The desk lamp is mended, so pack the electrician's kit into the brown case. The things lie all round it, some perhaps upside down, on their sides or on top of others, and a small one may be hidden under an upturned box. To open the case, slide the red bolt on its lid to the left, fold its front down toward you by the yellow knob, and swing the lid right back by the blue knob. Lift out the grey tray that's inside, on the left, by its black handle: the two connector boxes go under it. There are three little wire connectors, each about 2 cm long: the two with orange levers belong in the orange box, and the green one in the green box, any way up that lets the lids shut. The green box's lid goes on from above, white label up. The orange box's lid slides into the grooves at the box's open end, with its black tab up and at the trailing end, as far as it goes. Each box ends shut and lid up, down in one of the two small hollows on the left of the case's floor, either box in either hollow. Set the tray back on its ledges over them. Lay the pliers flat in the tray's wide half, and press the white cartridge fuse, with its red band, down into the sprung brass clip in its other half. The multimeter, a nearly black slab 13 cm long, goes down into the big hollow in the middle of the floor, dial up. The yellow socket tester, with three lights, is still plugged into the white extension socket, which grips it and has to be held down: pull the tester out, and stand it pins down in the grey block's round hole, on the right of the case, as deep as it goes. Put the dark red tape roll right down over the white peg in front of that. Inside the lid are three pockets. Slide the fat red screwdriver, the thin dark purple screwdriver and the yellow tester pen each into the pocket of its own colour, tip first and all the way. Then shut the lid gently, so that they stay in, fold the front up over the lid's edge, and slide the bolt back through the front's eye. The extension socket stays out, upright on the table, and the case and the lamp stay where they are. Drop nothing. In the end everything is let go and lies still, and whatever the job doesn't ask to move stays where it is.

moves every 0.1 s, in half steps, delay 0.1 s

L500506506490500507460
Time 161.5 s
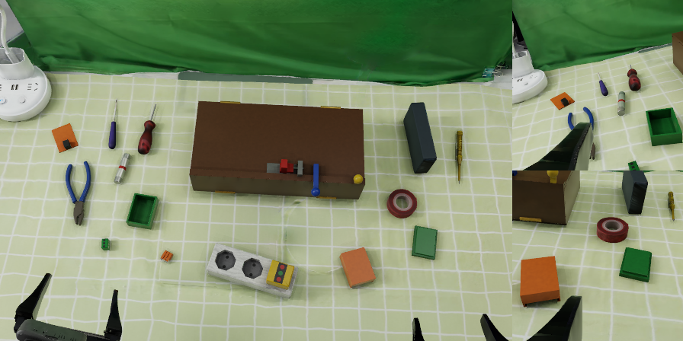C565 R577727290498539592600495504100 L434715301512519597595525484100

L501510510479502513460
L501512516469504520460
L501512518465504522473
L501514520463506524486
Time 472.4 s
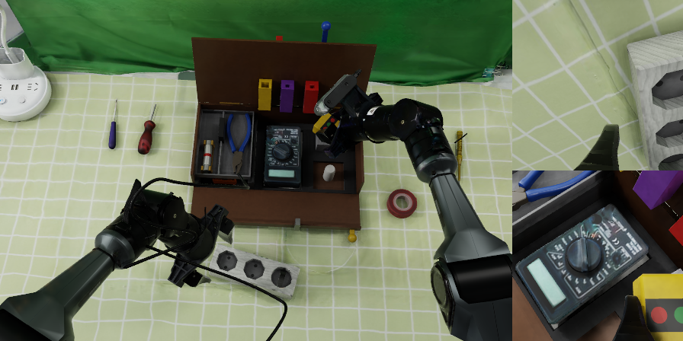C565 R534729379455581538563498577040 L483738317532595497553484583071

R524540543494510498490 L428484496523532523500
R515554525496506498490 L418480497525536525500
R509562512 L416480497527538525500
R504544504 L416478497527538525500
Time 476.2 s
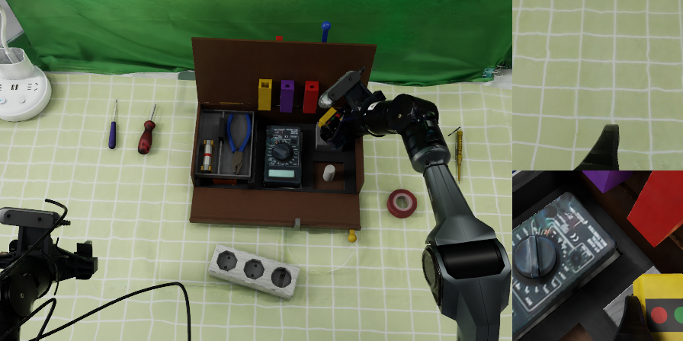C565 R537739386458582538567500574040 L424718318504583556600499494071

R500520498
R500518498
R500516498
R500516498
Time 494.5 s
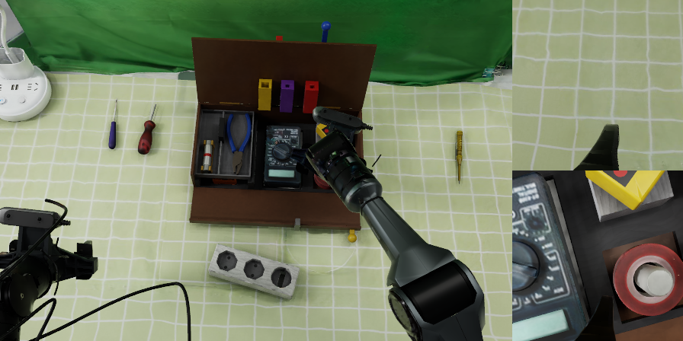C565 R536743363511594532595499469066 L425718318504583556600499494071

hold
hold
hold
R502478496502496500500 L507508524498500500473
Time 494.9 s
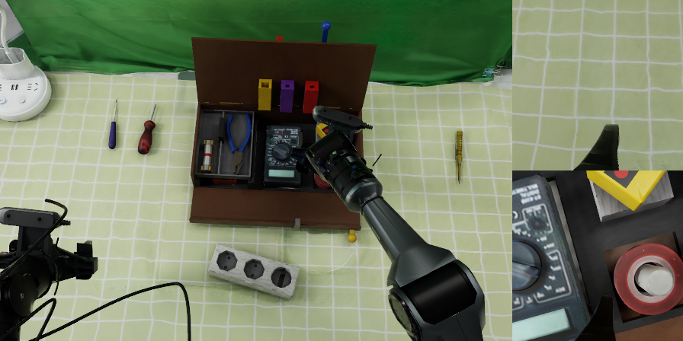C565 R536742363511594532595499469066 L425718318504583556600499494071

R503454490504490498500 L513516547494502500473
R503450482508482494500 L518520569494502502486
R505460476510476491500 L519520583494502504500
R505472474509474489500 L519518589
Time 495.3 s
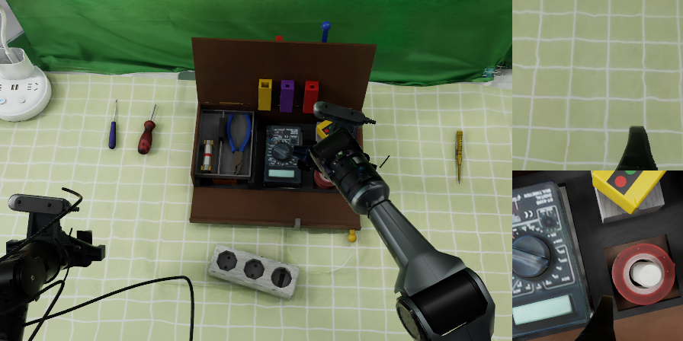C565 R536735361509593535597500475066 L427722324505585552600498494046

R505484486510480491500 L514508565500502502500
R503488488510478491500 L516508565498502502500
R503488486512476491500 L518512573
R503488484513472489500 L523518585496502502500
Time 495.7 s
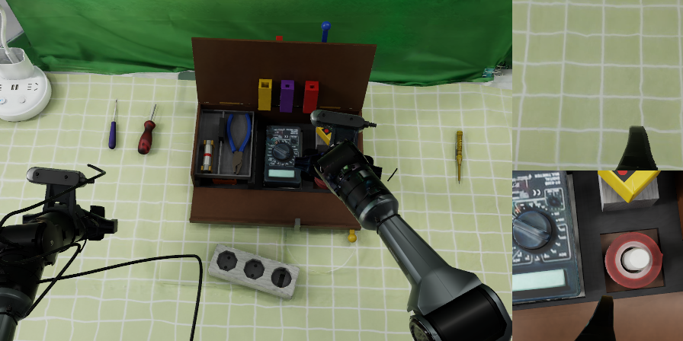C565 R536731357508591540599496488066 L430726337505587549600498493046

R501490490512478491500 L516512565
R501490490512478491500 L518512565496502502500
R503490486514476491500 L520512573496504502500
R503488482516472491500 L523516583494504502500
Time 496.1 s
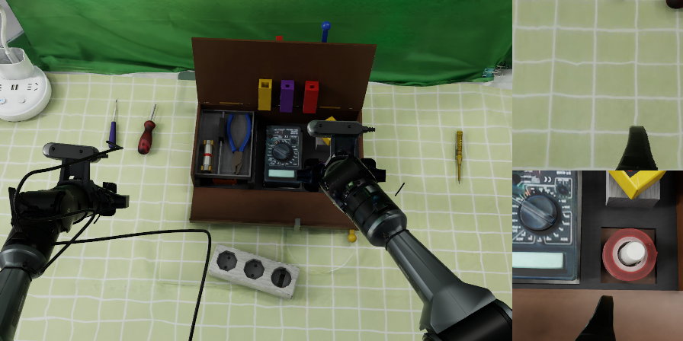C565 R537728354507588546600492500066 L432729348505588547600499493046

R501492490512478493500 L517514559496504502500
R499490490512478493500 L519516557494504502500
R501490486514476493500 L522518565492504502500
R501488480516472493500 L524520577492504502500
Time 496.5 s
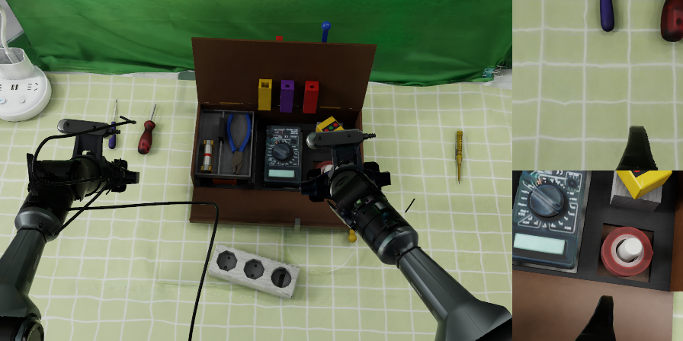C565 R537726351504586552599490510066 L435732358505589545600499492046

R499492488514478495500 L519516555494502502500
R497490488514478493500 L519516555492502504500
R499490486514476493500 L522518565492502504500
R499488480516472493500 L524520575490504503500
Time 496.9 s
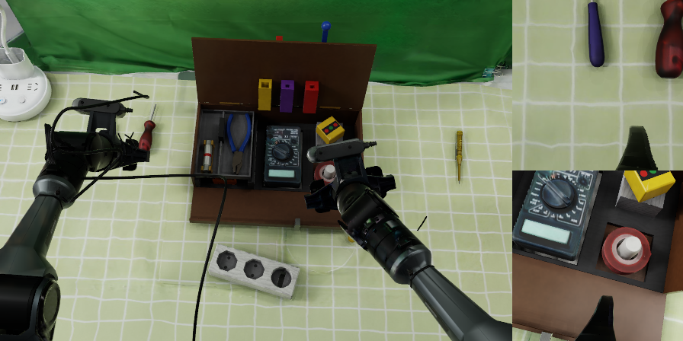C565 R538724348499581558596485523066 L438736371505591541600499491046

R497492486512478495500 L519516553492504502500
R497490486514478493500 L519516553492504502500
R501488482518474493500 L522518563492504502500
R501488480518472493500 L524516565492504502500
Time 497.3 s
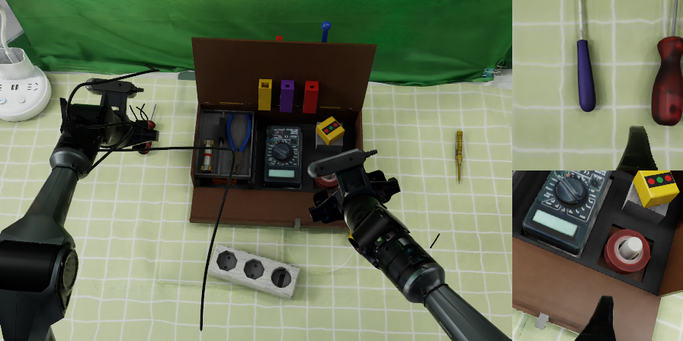C565 R538722345494578563593481532066 L440739380505592538599499490046

R499482476522466493500 L523518557492504502500
R498478472526462491500 L523516553492504502500
R500476468530460490500 L516508533494502502500
R502476466532460490500 L511504511
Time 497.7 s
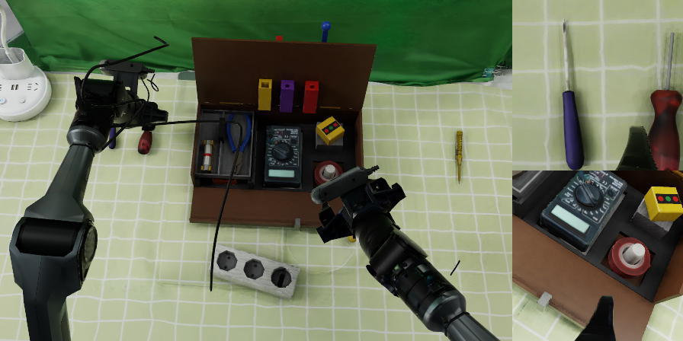C565 R538717339483569570583472548066 L443744392505594534599499489046

R500474464532460490500 L508498500
R500474462532462490500 L506494500
R500472460534462490500 L506496500
R500472460534464490500 L506496500
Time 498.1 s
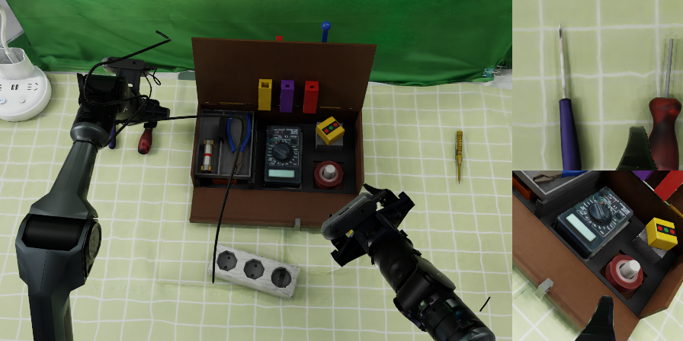C565 R539712333471557577570458557066 L443744392505594534599499489046

R500472458535466488500 L506498500
R500474458537468488500
R500474456539468488500
R500472458539472490500
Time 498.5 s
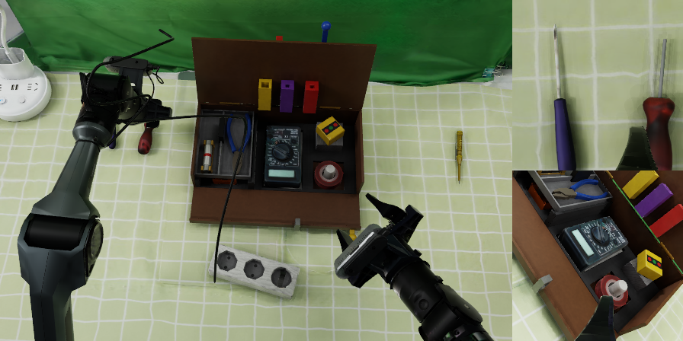C565 R540708327461546580557443560066 L444743392505594533599499488046

R500468456539474490500
R499468454541474488500
R499470452541474486500
R499470452541476486500
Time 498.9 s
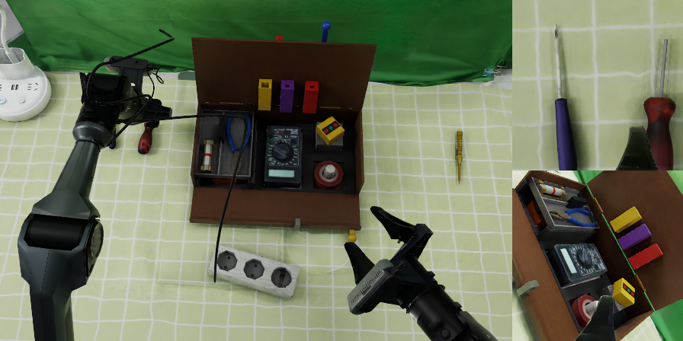C565 R541701319451528583543425550066 L444743392505594533599499488046

R497472450541478486500
R497472452541480486500
R496482466528486490500
R496486470524488491500
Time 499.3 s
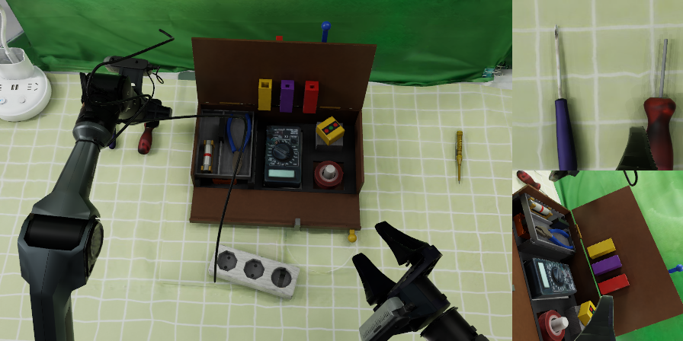C565 R541696312445513582531412535066 L444743392505594533599499488046

R498488470522490491500
R498490470522490491500
R497494476518490493500
R497496480514492495500
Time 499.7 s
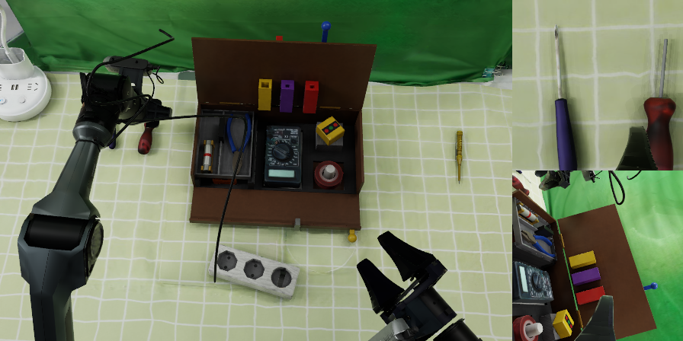C565 R542693309442507581526407526066 L444743392505594533599499488046

R497496482512494495500
R497496480512494495500
R497498482512494495500
R497498480514494495500
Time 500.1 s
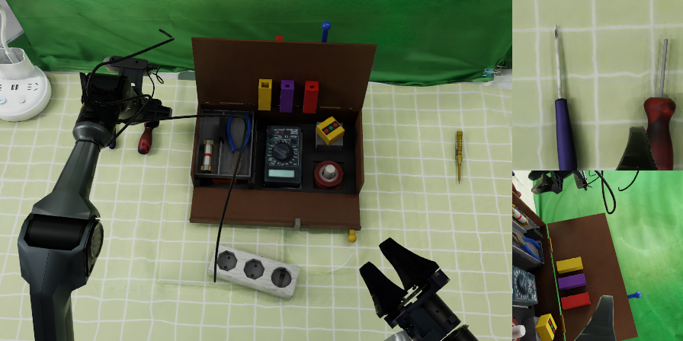C565 R542691306441502580522404519066 L444743392505594533599499488046

R497500484508494496500
R497504490
R496506494
R496506496
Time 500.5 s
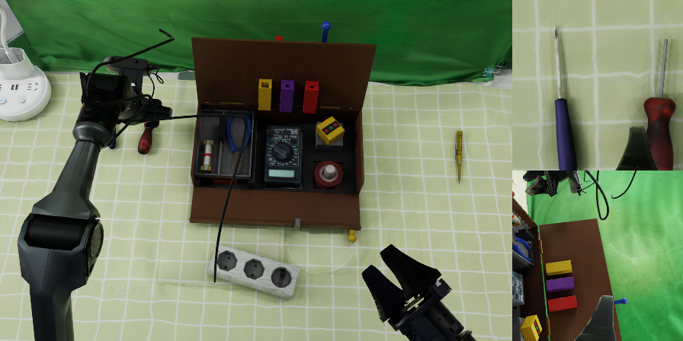C565 R542690304439499579518402512066 L444743392505594533599499488046

R496504498
R496504498
R498506498
R498506498
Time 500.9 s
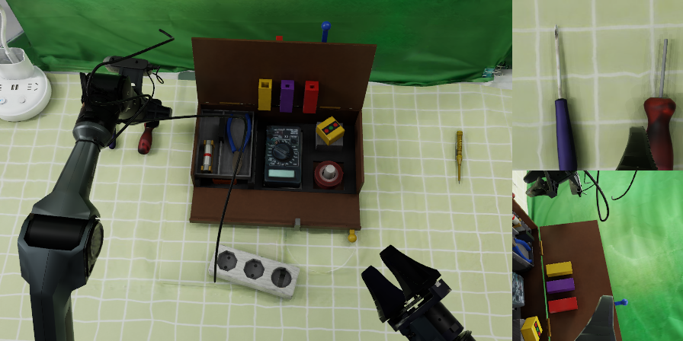C565 R541690304438499579518403513066 L444743392505594533599499488046

R498506500
R500506502
R500504502
hold
